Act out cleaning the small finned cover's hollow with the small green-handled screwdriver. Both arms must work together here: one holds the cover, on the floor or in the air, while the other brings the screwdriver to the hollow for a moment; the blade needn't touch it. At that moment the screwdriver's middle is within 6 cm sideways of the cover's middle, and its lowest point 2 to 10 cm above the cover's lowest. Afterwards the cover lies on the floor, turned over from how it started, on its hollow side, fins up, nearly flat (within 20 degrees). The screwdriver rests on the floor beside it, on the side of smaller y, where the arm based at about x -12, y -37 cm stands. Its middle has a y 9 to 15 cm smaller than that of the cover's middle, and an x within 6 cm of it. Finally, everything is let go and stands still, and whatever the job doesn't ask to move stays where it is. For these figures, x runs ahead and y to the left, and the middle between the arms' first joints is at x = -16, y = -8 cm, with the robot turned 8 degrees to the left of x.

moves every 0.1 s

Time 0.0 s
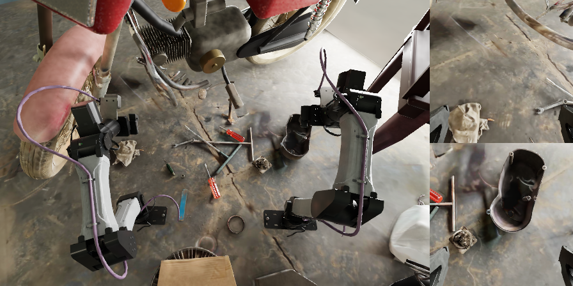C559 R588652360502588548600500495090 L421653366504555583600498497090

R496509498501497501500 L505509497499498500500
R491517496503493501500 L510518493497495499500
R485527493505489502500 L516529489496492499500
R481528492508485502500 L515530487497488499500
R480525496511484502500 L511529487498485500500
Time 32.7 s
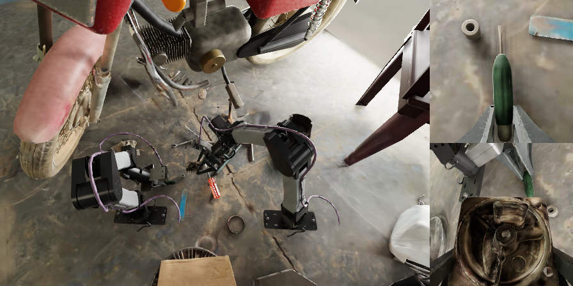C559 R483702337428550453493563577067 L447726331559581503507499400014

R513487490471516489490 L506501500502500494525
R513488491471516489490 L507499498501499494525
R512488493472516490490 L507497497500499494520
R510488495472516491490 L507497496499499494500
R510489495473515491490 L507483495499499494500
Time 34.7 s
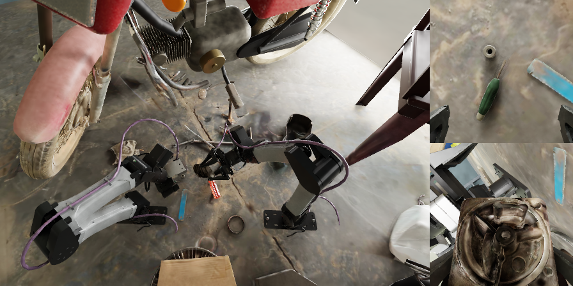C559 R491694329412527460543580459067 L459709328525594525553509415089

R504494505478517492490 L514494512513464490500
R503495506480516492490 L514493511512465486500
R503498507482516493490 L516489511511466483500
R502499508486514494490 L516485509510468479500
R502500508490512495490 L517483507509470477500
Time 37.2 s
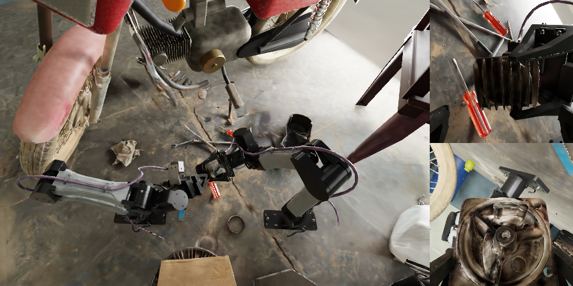C559 R492691328409524467541558430067 L486689324557544570574435481089

R502503506504505499490 L504500504
R502503506503505499490 L502501501
R502503506503505499490
R501502505503504499490 L500502501
R501502505503503499490 L500502501
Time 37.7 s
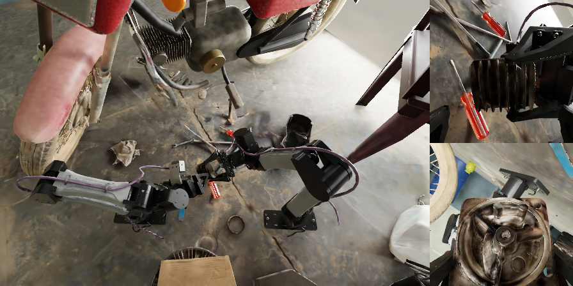C559 R492692328408525468540558430067 L486688324557543570573434481089

R501501505503503500490 L500502501
R501502505503503500490 L500501501
R501501504503503500490
R501501504503503500490
R501502504502503499490
R501502504502503499490
R501502504502503499490
R501502504502503499490
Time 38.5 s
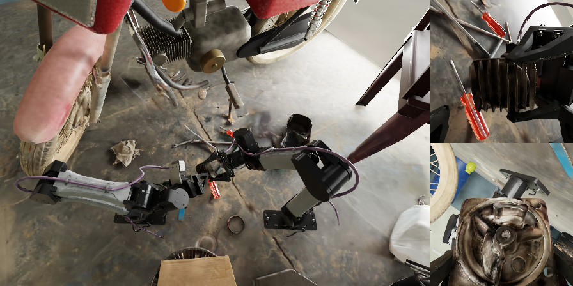C559 R492691329408525469540559430067 L487688324557543570573434481089

R501502504502503499490
R501502503502502500490
R501502502
R501501502
R500500502
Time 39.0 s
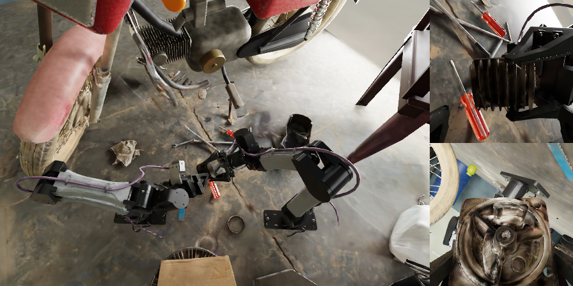C559 R493692329408526470540559430067 L486689324557543570573435481089

R500500502
R500500502
R500500502
R500500502
hold
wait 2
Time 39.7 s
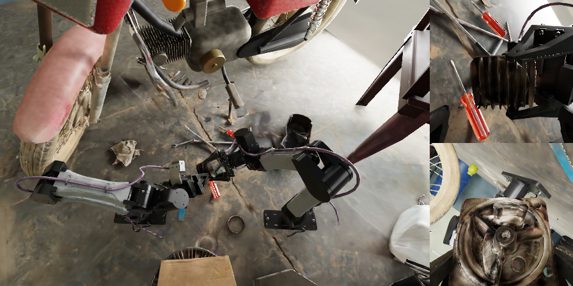C559 R492692329408525471539560430067 L486689324557543570573435481089

hold
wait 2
L503501501500501498500
L506501502
L508500502499501496500
L508497501499502496500
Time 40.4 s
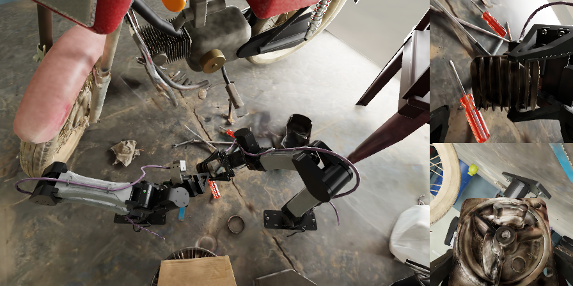C559 R493692329408525471539560430067 L487690325557543570573434481089

L508498501499502497500
L508500503
L507501502
L507503503
L508502503
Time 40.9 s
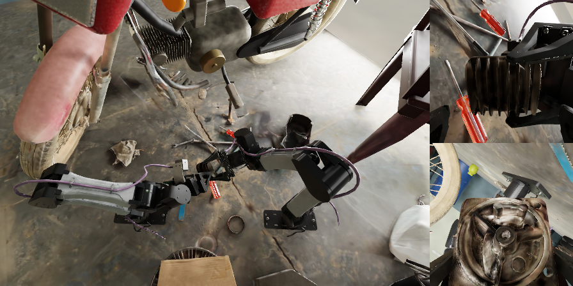C559 R493692329408525471539560430067 L489691327558543569572433481089

L507501503
L508500503
L508500503501501498500
L507499504
L507500504
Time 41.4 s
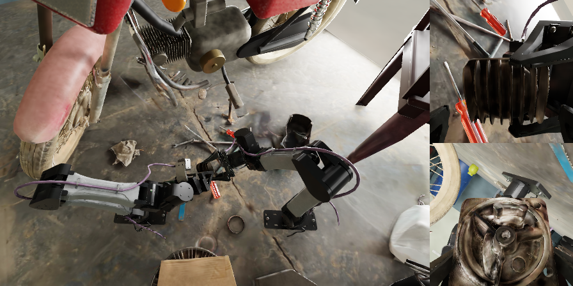C559 R493692329408525471539560430067 L491693329558543569573434481089

L508499505
L508498504501501497500
L508498504
L508498504500502497500
L507498505
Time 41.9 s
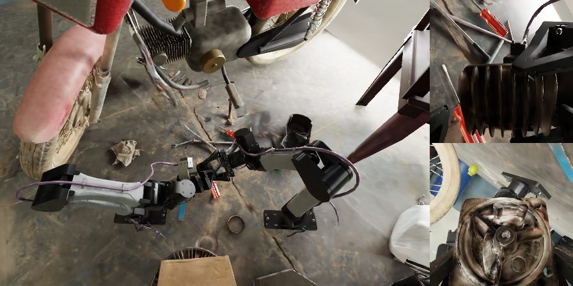C559 R493692329408526471539560430067 L492695331557543570573434481089

L508498505
L508499504
L508499503501501498500
L507499504
L506500504501501499500
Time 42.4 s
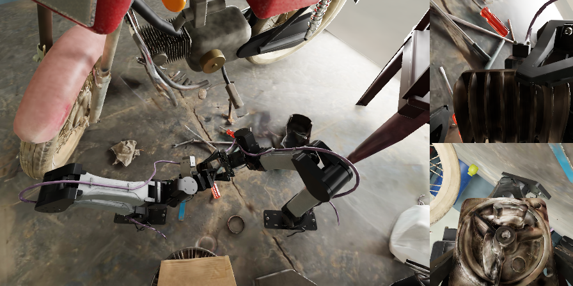C559 R493692329408526471539560430067 L494697333557544569574435481089

L505499504
L503498502500501499460
L502498501500500500460
L499500501500500501460
L497501501501499502460
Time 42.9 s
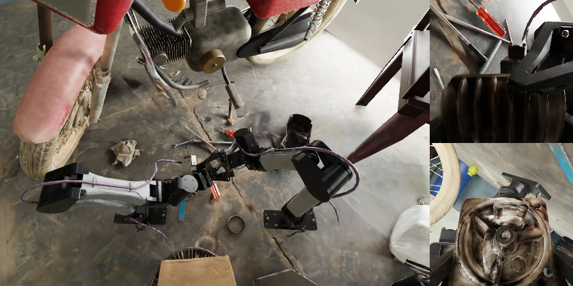C559 R492692329408526471539560430067 L495696333559543569572434480069

L497502501501499502460
L497502501501499502460
L497502501
L497502501
L497502501
L497501501
L497501501
L497501501
L497501501
L497502501
L497502501
L497501501
L497501501
L497502501
L497502501
L497501501
L497501501
L497501501
L497502501
L497501501
L497501501
L497501501
L497501501
L497501501
L497502501
R500499500500500500524 L497502501
R500499500500500500524 L497502501
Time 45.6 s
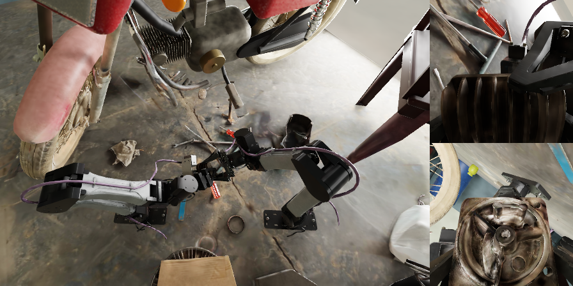C559 R493692330408525471539560430078 L495697334557544569574435480069

R500499500500500500522 L498501501
L503495500
R498500499 L507490500500500495490
R498500499 L508490500499501494490
R498500500 L509489500499501493490
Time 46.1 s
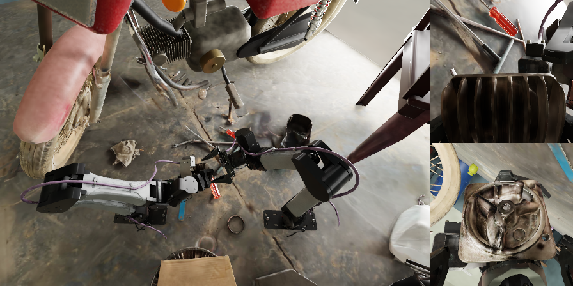C559 R493692330408525471539559429089 L492700334554547570578440480069

R498500500 L510488499499501493490
R508497503 L510488499499501493490
R518494506 L510488499499501493490
R529491512502502500500 L511487500499501492490
R535488515 L511487500499501492490
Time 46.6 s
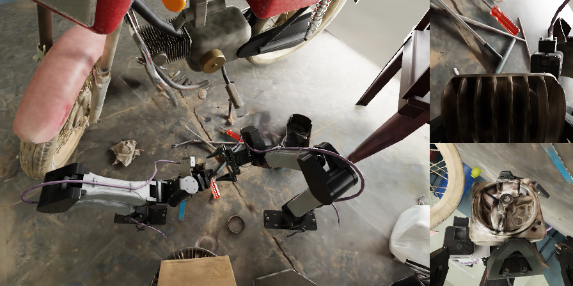C559 R500691333407525474537559428089 L492700334553548570578441480069

R529489511502500500500 L511486500500501491490
R527491514501503500500 L504488500497501493490
R527494517500507500500 L496490500494501495490
R525495520500509500500 L493491500493501497490
R522493523502510500500 L484497498488501500490
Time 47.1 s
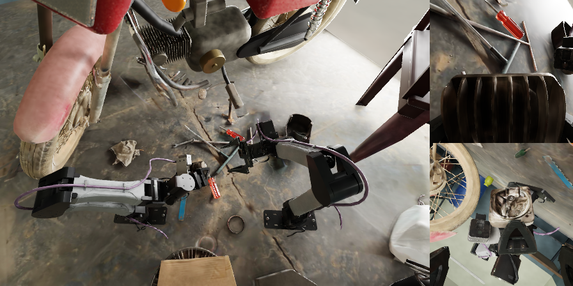C559 R512689342405526484528558424089 L488699335551550570580442484069

R519491523503509500500 L476503497484502504490
R515491520503508501500 L478501496484503504490
R511491517503506501500 L476500495483504505490
R508493514502505501500 L475502492481506506490
R505493511502503500500 L480501492483506505490
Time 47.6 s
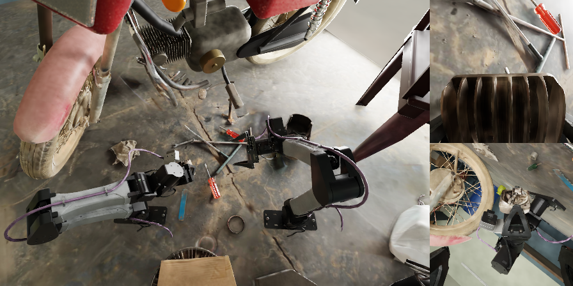C559 R518687348404526495520558421089 L472703338540567563587450498069

R502493508 L479501491482506506490
R500494505 L478501490481508506490
R499495503 L483497493484507503490
R499496503 L481496493484507503490
R499496503 L481497492484509503490
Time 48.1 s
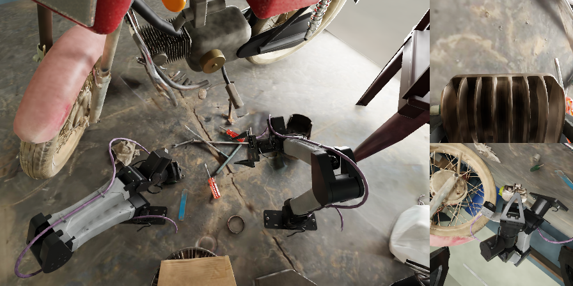C559 R518687349403526495519558421089 L457707337527584547593465509069

R499496503 L486494495486508501490
R499496503 L484496497486508502490
R499496503 L482497497485510503490
R499496503 L485494500489508501490
R499497503 L482495503489508502490
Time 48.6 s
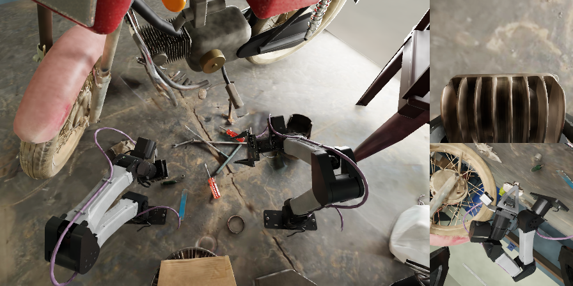C559 R518686350403526496519559422089 L443710335514595526597481516069

R499498502 L479496504489508503490
L482494506491506502490
L478497507490505503490
L476498507491505504490
L474497509492503505490
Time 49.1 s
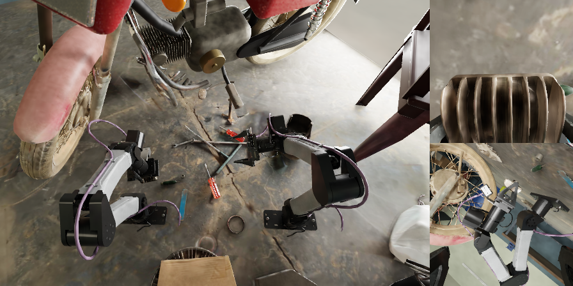C559 R518686350403526496519559422089 L432713335505600506599494515069

L478501509495503504490
L484504509497503503490
L488505510499502502490
L491505511500501501490
L493504512501500500490
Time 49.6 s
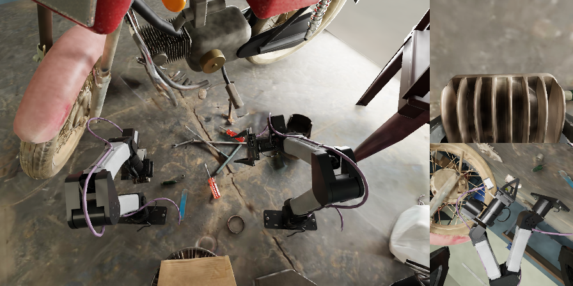C559 R518686350403526496519560422089 L424716334498600497599502511069

L497502512
L500503511503498498490
L502504511504498497490
L503506509503498497490
L503508507503498497490
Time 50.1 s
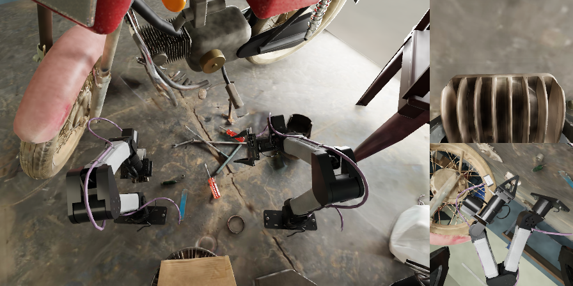C559 R518686350403526496519560422089 L423718336497600497599504510069

L504508506502497497490
L504504507503497497490
L504502508503497496490
L504500507503497496490
L505500506502497496490
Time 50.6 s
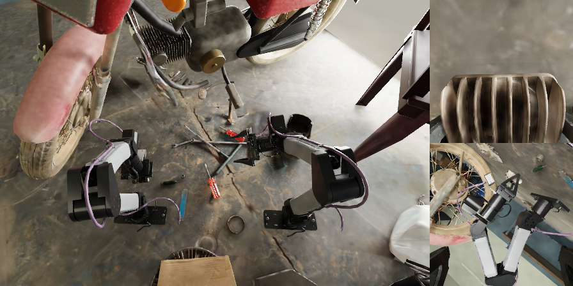C559 R518686350403526496519560422089 L423720336496600497599504510069

L505500505502497496490
L505500505502497496490
L505500505502497496490
L505500505502497496490
L505500505502497496490
L505500505502498496490
L505499504502498497490
L504499503501498498490
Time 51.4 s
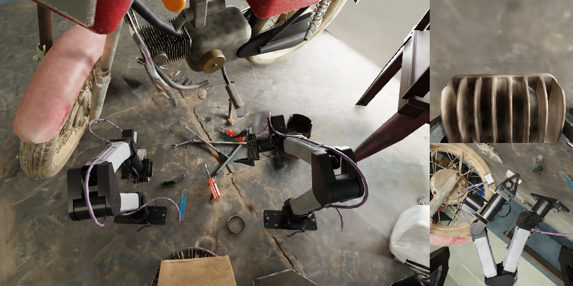C559 R518686350403526496519560422089 L423720336498600498599503511069

L503499502
L503499502
L503499502
L503499502
L503499502
L503499502
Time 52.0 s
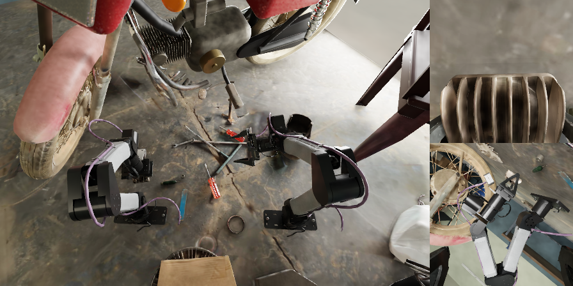C559 R518686350403526496519560422089 L423720336498600498599502512069

L503499502
L502499502
L501499502
L500499502
L500499502
L500499502
L501499502
L501503502
L500507502
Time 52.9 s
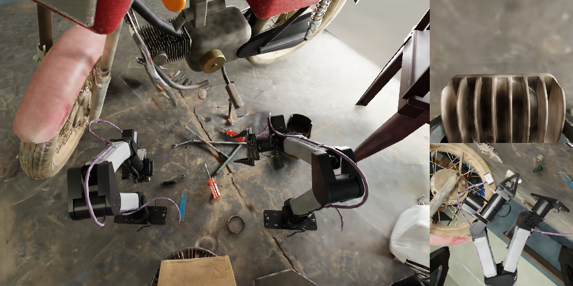C559 R518686350403526496519560422089 L423720337499600498599501513069

L500511502
L500513500
L501512500
L500511501
L500508502
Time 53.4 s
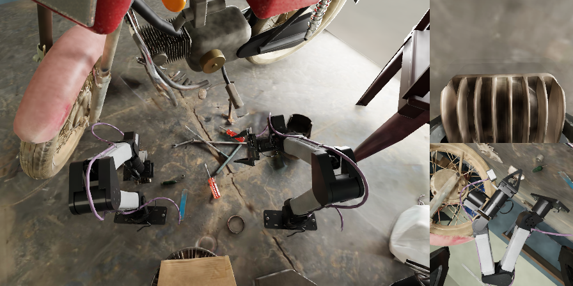C559 R518686350403526496519560422089 L423725337499600498599501513069

L500507502
L501504501501501500521
L501503500501501500521
L501502499500501500520
L500502498
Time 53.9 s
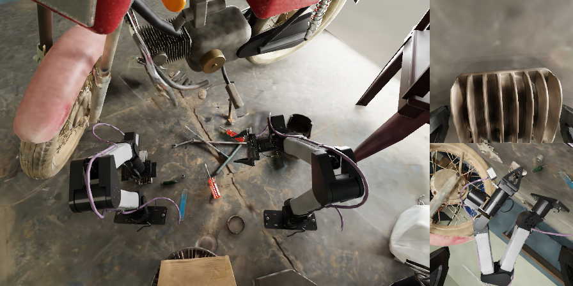C559 R518686350403526496519560422089 L423726338499600499599501513089

L501502498
L501502498
L501502497
L500502497
L501502497
L501493497
L501484497
L501471498
L501463500
L501463498
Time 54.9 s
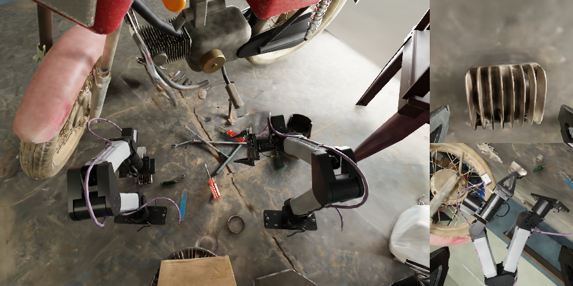C559 R518686350403526496519560422089 L423718339498600502599501513089

L502476493
L502481490496500499500
L502483491496500499500
L502481495
L501481497
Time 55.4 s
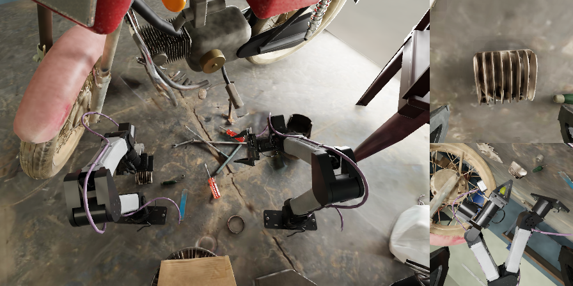C559 R518686350403526496519560422089 L423711338499600500599501513089

L501484497
L501488496
L501489497
L501488498
L501486499
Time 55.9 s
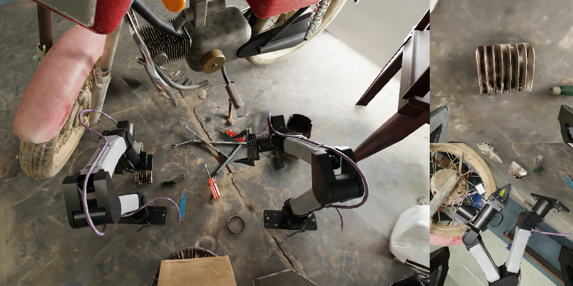C559 R518686350403526496519560422089 L423708338499600498599501513089

L501487500
L501490499
L501493498
L501495499
L501495500
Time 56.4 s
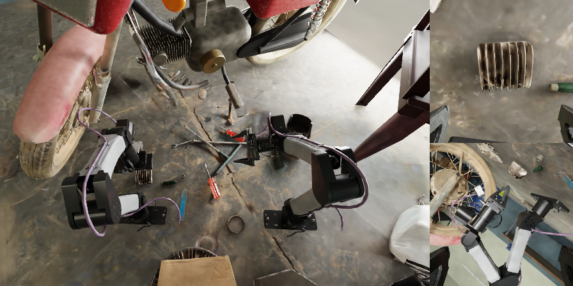C559 R518686350403526496519560422089 L423706337499600498599501513089

L501495500
L501495500
L501495500
L501495500
L501495500
L501495501
L500497501
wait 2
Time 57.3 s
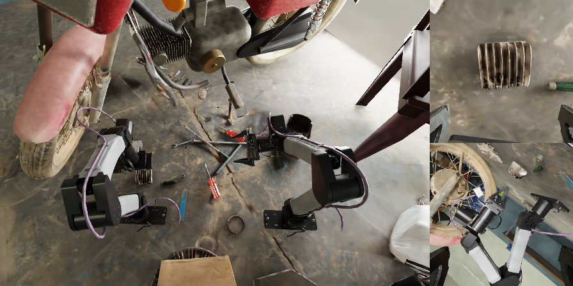C559 R518686350403526496519560422089 L424705337499600499599501513089

hold
hold
hold
hold
hold
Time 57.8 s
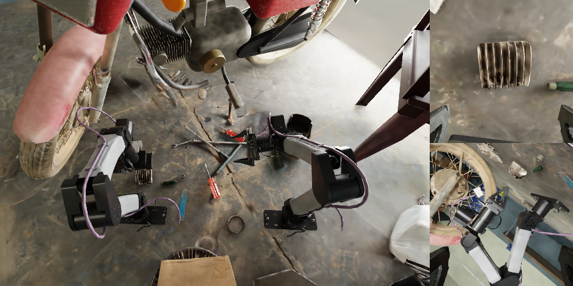C559 R518686350403526496519560422089 L424705337499600499599501513089

hold
hold
hold
hold
hold
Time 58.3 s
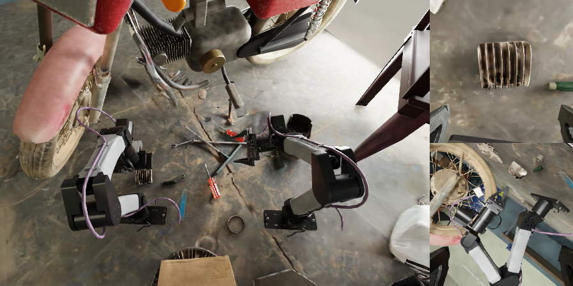C559 R518686350403526496519560422089 L424705337499600499599501513089

done
